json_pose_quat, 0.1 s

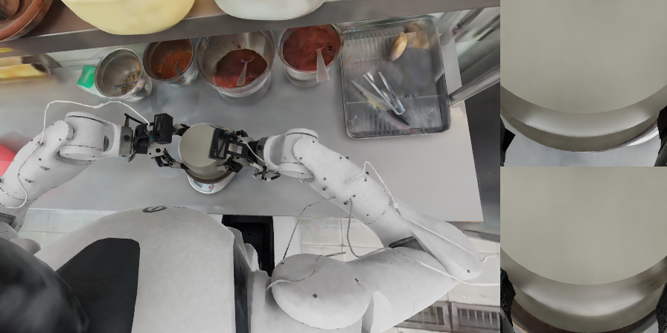R 291 -19 134, 15 91 -39, 99 -16 0, 101. L 297 74 135, 4 -74 -67, -100 -6 0, 103. Camera 147 -201 696, 17 15 -97, 2 -99 -15
{"right": {"position": [0.291, -0.019, 0.134], "rotation": [0.359, -0.635, -0.540, -0.420], "gripper": 0.101}, "left": {"position": [0.297, 0.074, 0.135], "rotation": [0.281, 0.663, -0.627, 0.297], "gripper": 0.103}}

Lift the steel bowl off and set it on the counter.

{"right": {"position": [0.290, -0.015, 0.163], "rotation": [0.362, -0.630, -0.539, -0.426], "gripper": 0.097}, "left": {"position": [0.294, 0.066, 0.162], "rotation": [0.285, 0.658, -0.629, 0.300], "gripper": 0.098}}
